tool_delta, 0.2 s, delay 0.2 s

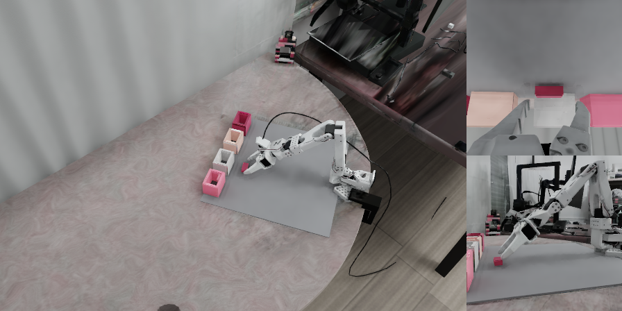R 49 1010 830, -73 65 21, -26 1 -96, 46. Camera 1040, 0 76 65, 100 0 0

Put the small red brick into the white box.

R500503514500500500501
